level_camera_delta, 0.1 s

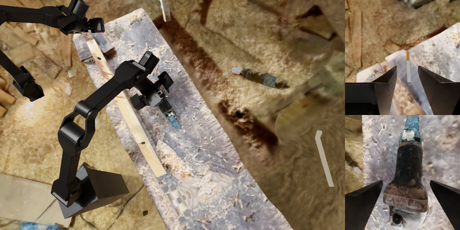R -57 791 350, 40 92 0, -79 34 -51, 86. L -402 795 727, 8 79 61, 100 -8 -2, 37. Camera 860, 0 95 32, 100 0 0

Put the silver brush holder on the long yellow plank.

R521474456508500520461 L486434481496502497541
